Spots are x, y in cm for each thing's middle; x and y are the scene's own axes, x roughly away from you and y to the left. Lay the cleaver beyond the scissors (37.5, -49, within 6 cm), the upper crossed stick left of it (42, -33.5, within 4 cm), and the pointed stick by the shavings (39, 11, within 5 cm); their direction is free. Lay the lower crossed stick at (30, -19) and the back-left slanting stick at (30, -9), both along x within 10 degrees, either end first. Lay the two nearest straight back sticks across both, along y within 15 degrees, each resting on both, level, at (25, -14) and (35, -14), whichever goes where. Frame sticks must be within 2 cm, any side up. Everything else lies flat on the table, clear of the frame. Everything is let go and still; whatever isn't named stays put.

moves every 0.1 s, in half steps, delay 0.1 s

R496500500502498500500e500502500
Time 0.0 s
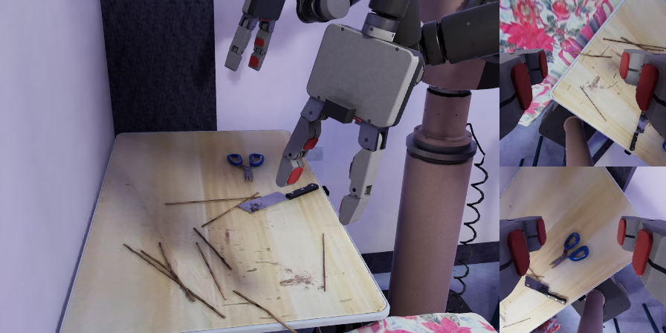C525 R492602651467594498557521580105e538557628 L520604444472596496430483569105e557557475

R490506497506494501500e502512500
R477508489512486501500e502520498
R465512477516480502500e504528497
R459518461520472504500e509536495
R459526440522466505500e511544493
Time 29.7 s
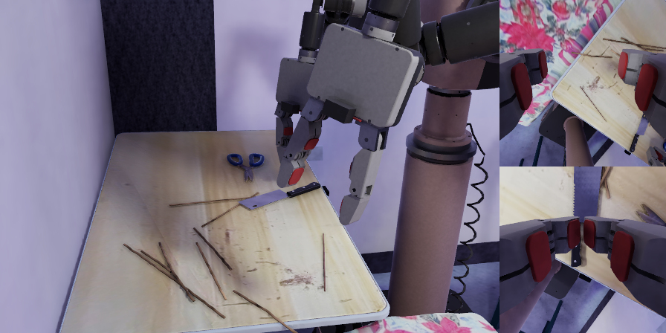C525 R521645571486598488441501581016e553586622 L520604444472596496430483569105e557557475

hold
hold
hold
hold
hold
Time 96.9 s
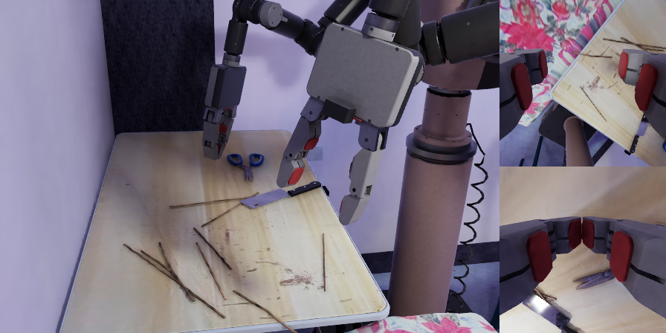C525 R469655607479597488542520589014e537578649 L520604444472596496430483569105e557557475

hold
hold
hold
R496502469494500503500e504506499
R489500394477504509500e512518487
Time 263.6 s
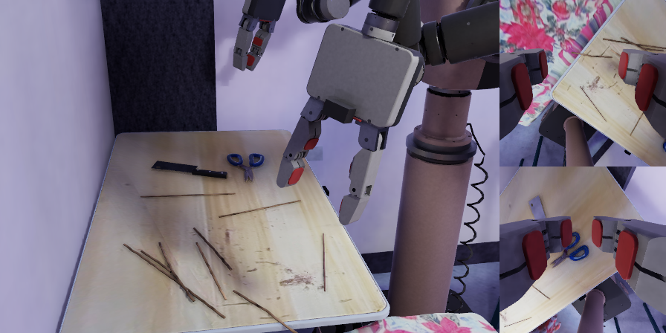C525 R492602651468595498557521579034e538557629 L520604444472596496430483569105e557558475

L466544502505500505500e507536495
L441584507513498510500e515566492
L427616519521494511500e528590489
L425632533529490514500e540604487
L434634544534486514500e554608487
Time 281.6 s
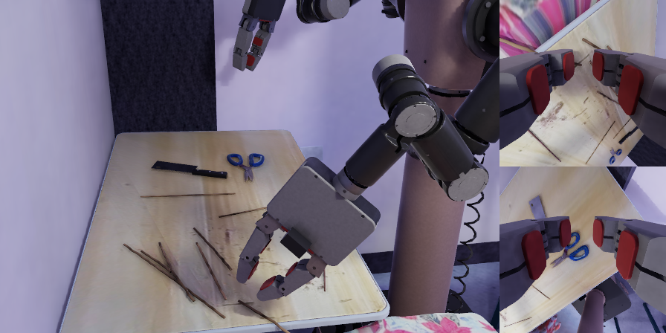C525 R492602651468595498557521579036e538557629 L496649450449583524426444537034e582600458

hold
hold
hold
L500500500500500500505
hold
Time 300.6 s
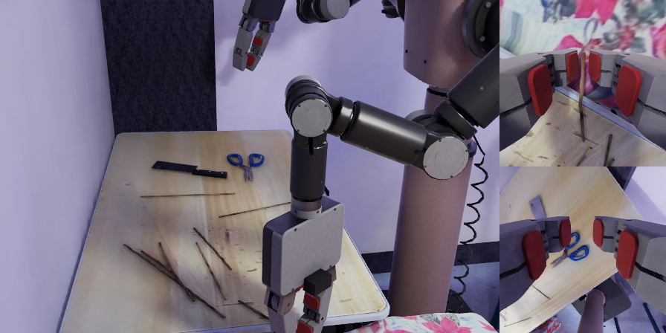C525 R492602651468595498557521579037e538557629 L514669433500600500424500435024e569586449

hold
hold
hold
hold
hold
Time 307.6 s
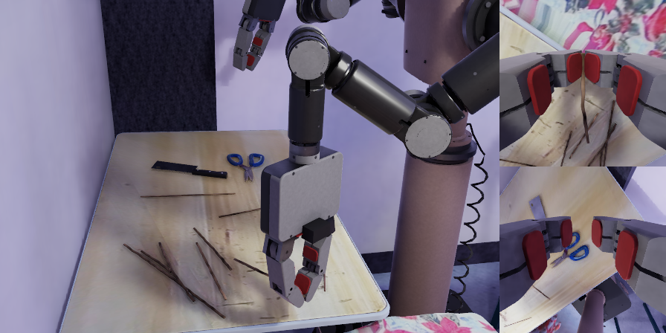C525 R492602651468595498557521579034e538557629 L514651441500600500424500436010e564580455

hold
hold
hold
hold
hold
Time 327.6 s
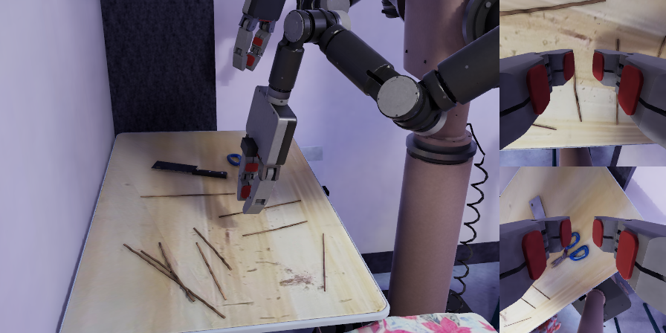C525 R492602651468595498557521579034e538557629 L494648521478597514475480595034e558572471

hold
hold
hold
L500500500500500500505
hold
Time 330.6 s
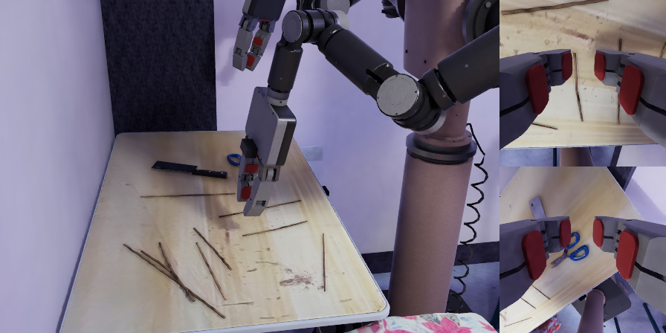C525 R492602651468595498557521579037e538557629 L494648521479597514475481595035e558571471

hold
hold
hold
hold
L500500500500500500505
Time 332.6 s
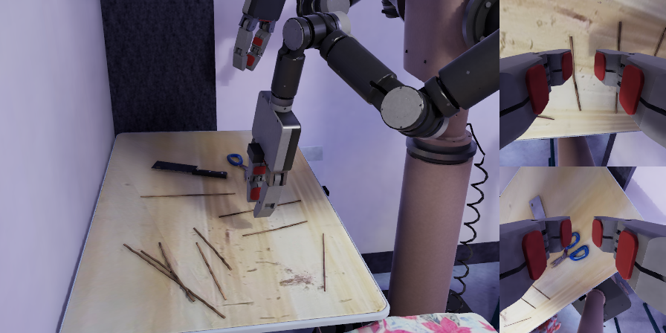C525 R492602651468595498557521579036e538557629 L501650524487596524476473593036e561577468

L576504503540506485500e546572457
L568496484539504491500e556576455
L561492465537500496500e564570456
L553492446532498502500e572566457
L547494429525496507500e576558459
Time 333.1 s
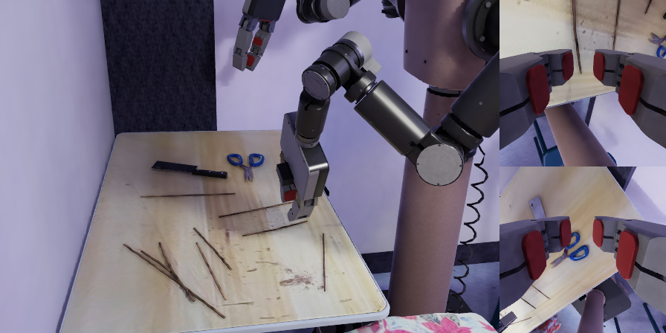C525 R492602651468595498557521579035e538557629 L520650521497583556477445580033e574595457

L544496421517494512506e575550463
L542500419510494513500e570540468
L537502428504496513500e560528475
L527502443501496510500e544518483
L516502466499498506500e528510489
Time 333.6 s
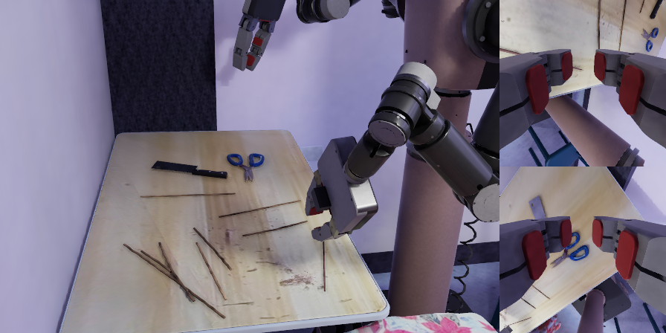C525 R492602651468595498557521579036e538557629 L531649502486574565481433572037e591606449

L506502487e511504495
hold
L500500500500500500505
hold
hold
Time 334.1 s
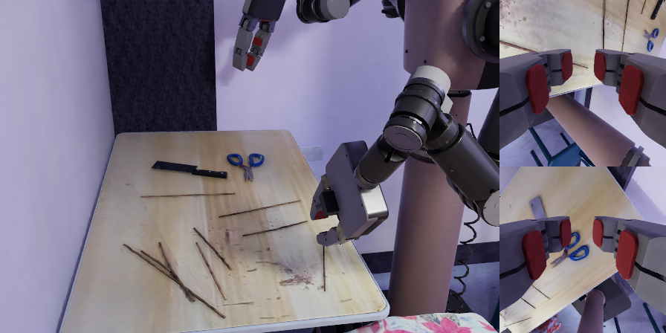C525 R492602651468595498557521579035e538557629 L532649499484574565482433572034e594607448

hold
hold
hold
hold
L502500500500500500505
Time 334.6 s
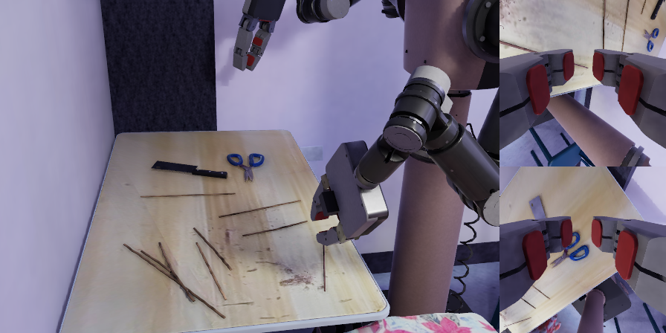C525 R492602651468595498557521579035e538557629 L532649499484574565482433572034e594607448

hold
hold
L500500500500500500505
hold
hold
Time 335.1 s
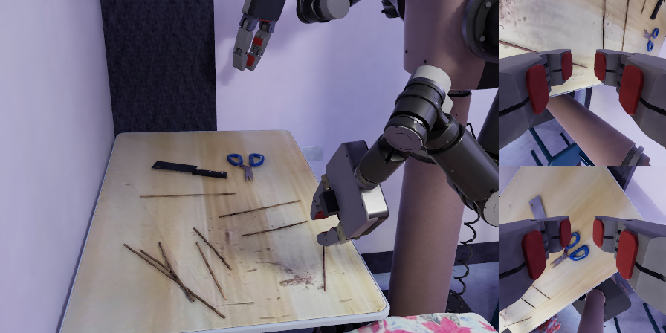C525 R492602651468595498557521579036e538557629 L532649499484574565482433572035e594607448

hold
hold
hold
hold
L500500500500500500505
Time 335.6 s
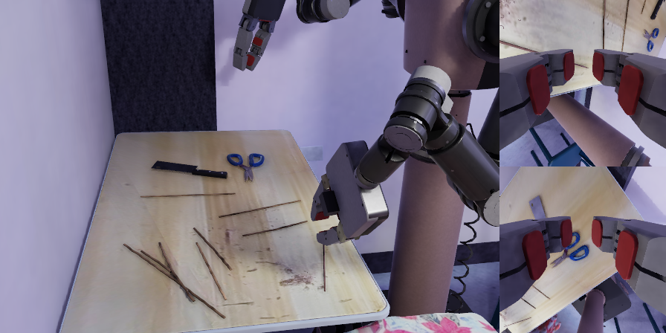C525 R492602651468595498557521579034e538557629 L532649499484574565482433572034e594607448

hold
hold
hold
hold
hold
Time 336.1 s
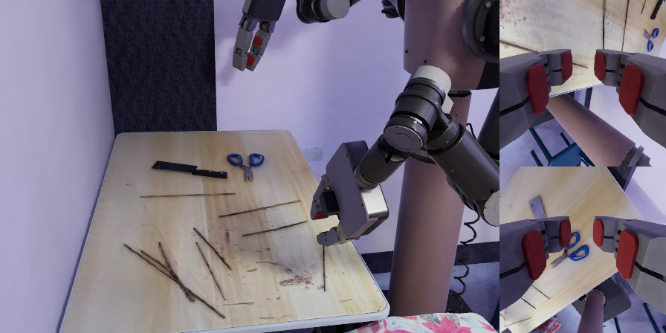C525 R492602651468595498557521579037e538557629 L532649499484574565482433572036e594607448

hold
L500500500500500500506
hold
hold
hold
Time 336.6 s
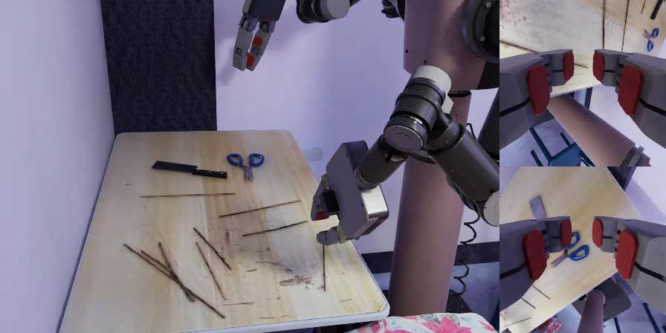C525 R492602651468595498557521579034e538557629 L532649499484574565482433572034e594607448

hold
hold
hold
L500500500500500500505
hold
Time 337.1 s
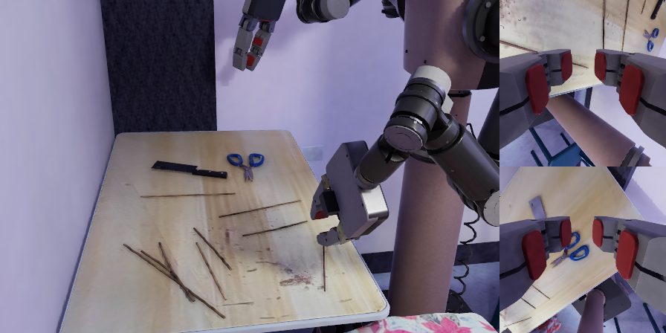C525 R492602651468595498557521579036e538557629 L532649499484574565482433572037e594607448

hold
hold
hold
hold
hold
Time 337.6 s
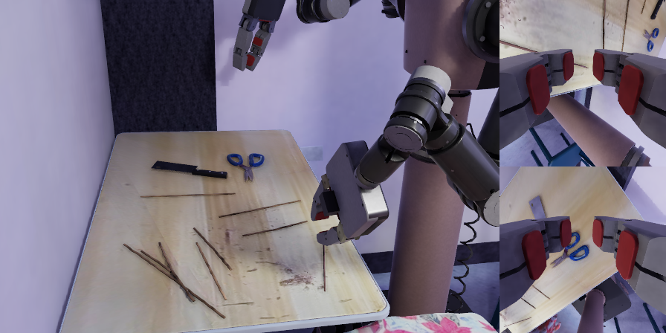C525 R492602651468595498557521579035e538557629 L532649499484574565482433572033e594607448

hold
hold
hold
L500500500500500500506
hold
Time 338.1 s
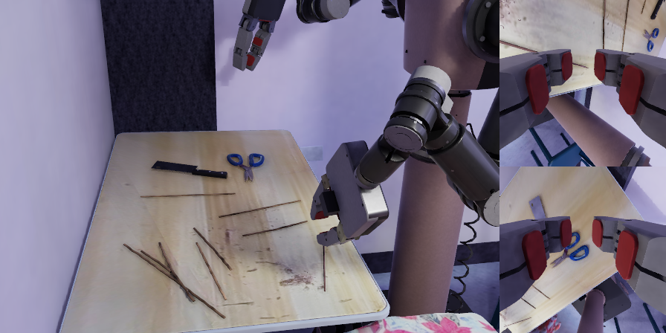C525 R492602651468595498557521579036e538557629 L532649499484574565482433572037e594607448

hold
hold
hold
hold
hold
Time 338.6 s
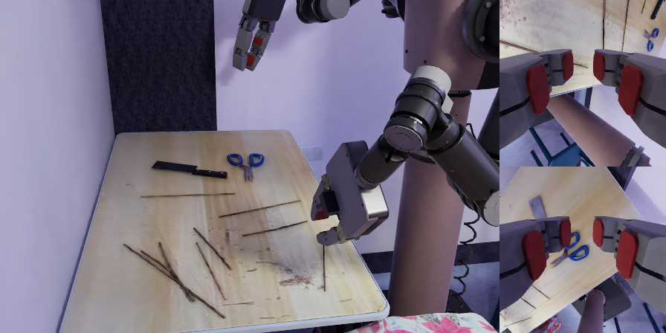C525 R492602651468595498557521579035e538557629 L532649499484574565482433572033e594607448

L500500500500500500505
hold
hold
hold
hold
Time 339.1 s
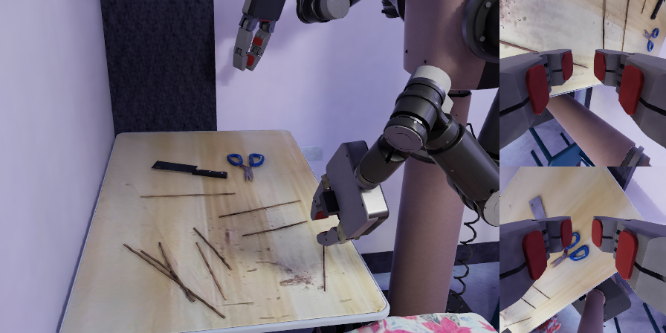C525 R492602651468595498557521579035e538557629 L532649499484574565482433572036e594607448

hold
L500512500
L500524500500500500506
L502528502
L502528502
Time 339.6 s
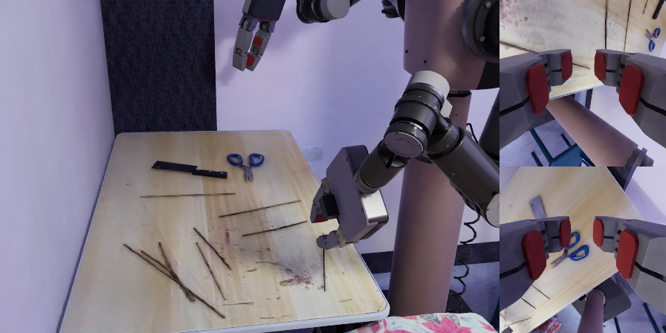C525 R492602651468595498557521579037e538557629 L532652499484574565483433572035e596608448

L502528502
L502530500
L502528500
L502526498
L503524494500500500505
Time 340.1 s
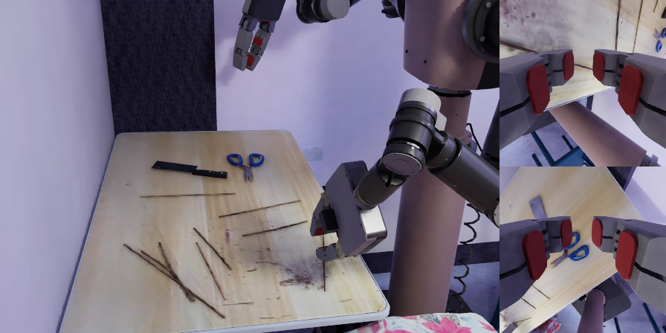C525 R492602651468595498557521579034e538557629 L533659499484574565483433572035e599609449

L503514494
L500504498e499500510
L491502491e487496504
L482500484
L489500489
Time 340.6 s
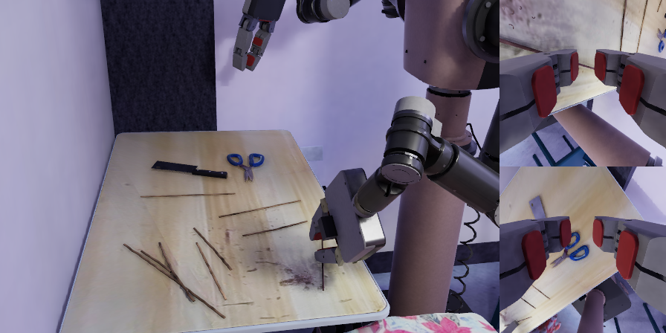C525 R492602651468595498557521579037e538557629 L532661498484574566483433572033e599609449

L488500486
L482500484
L480500479
L478500479
L478500479
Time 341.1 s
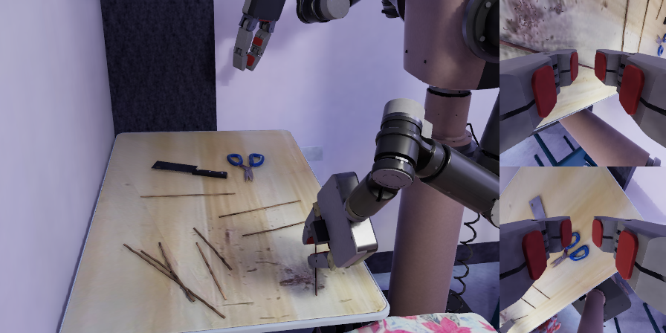C525 R492602651468595498557521579034e538557629 L527661494484574566483433572033e596607446

L482500482
L482500482
L480500479
L478500479
L478500479
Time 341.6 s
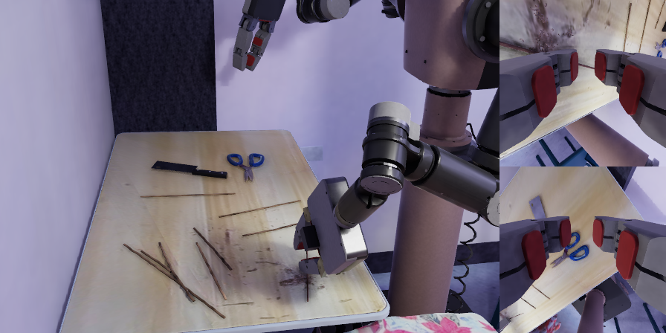C525 R492602651468595498557521579037e538557629 L522661489484574566483433572034e591603442

L480500479
L482500482
L482500482
L480500479
L480500479
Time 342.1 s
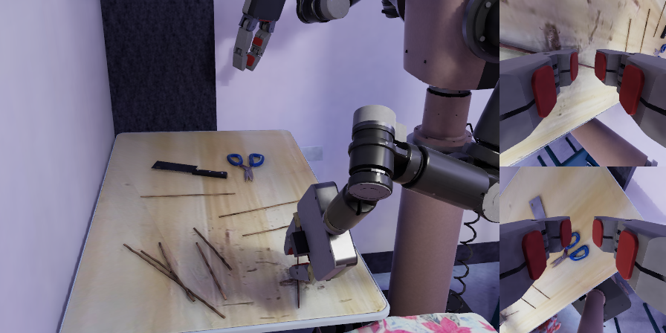C525 R492602651468595498557521579035e538557629 L517661484484574566483433572034e587599438

L478500479
L478500479
L482500482
L482500482
L480500479
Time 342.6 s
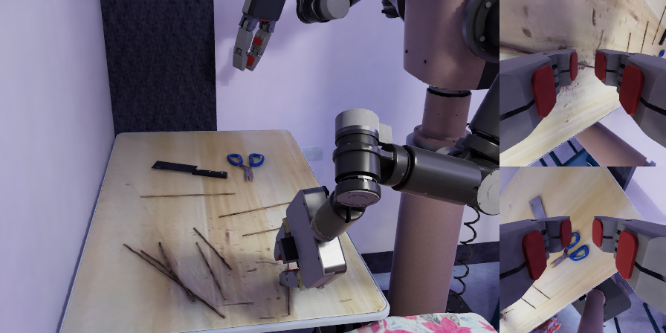C525 R492602651468595498557521579036e538557629 L512661479484574566483433572034e583594435

L487500488
L495500495
L497500496
L498486502
L497472506
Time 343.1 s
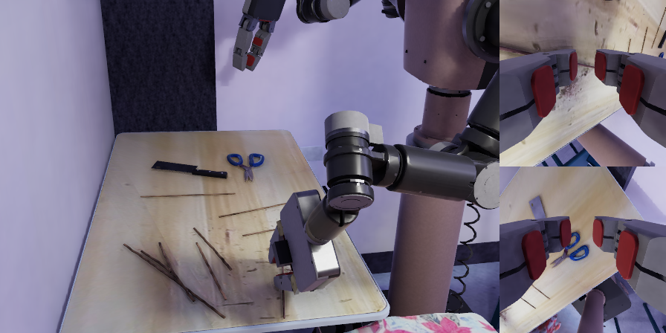C525 R492602651468595498557521579035e538557629 L510661476484574565483433572036e580591433

L498444504
L498418502
L496448500500500502505
L496486500
hold
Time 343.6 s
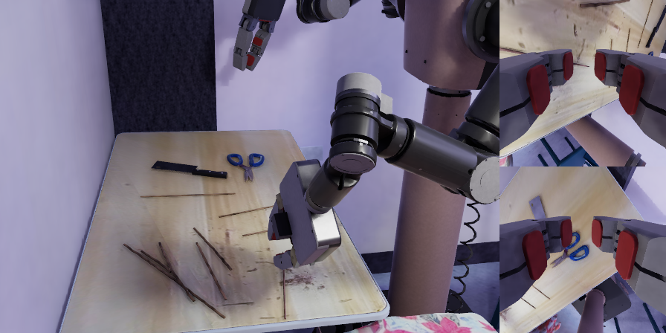C525 R492602651468595498557521579035e538557629 L509648477484574565483433572035e578589433

hold
hold
hold
hold
L500500500500500500505
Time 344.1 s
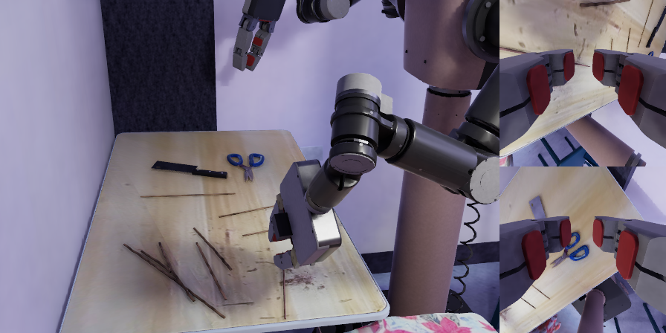C525 R492602651468595498557521579036e538557629 L509648477484574565483433572034e578589433

hold
hold
hold
hold
hold
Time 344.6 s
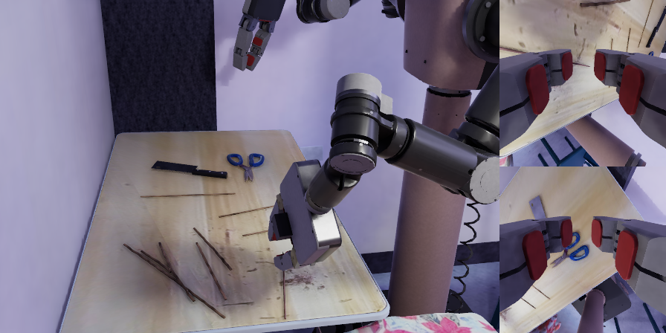C525 R492602651468595498557521579035e538557629 L509648477484574565483433572034e578589433

hold
L502500500500500500505
hold
hold
L498500500500500500505
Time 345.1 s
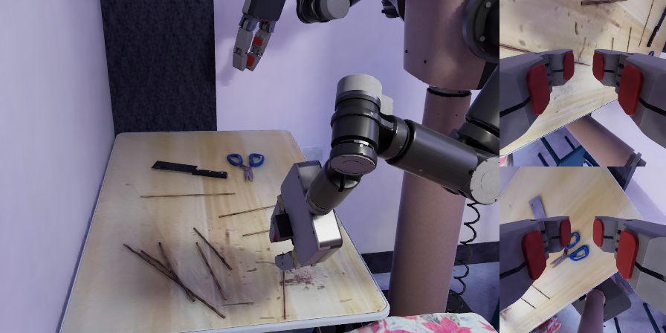C525 R492602651468595498557521579036e538557629 L510648477484574565483433572034e578589433

hold
hold
hold
hold
hold
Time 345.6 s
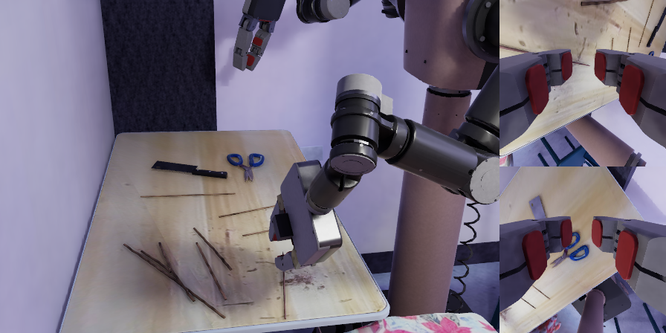C525 R492602651468595498557521579035e538557629 L509648477484574565483433572036e578589433

hold
L500500498500500500505
hold
hold
hold
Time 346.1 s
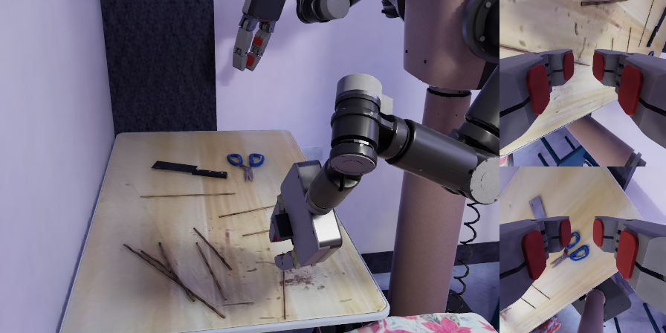C525 R492602651468595498557521579037e538557629 L509648477484574565483433572033e578589433

hold
hold
hold
L500500500500500500506
hold
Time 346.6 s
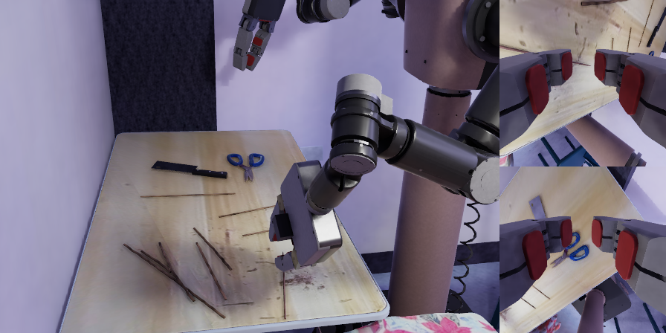C525 R492602651468595498557521579034e538557629 L509648477484574565483433572037e578589433

hold
hold
hold
hold
hold
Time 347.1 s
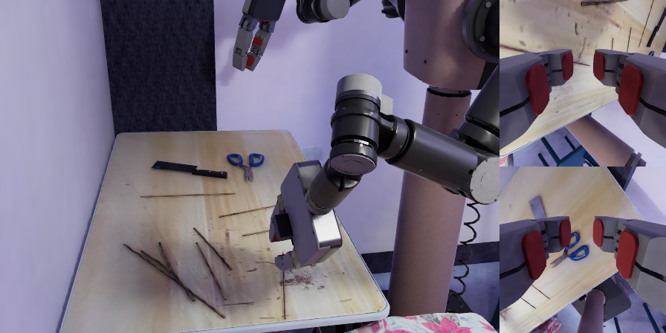C525 R492602651468595498557521579037e538557629 L509648477484574565483433572033e578589433

L500500500500500500505
hold
hold
hold
hold
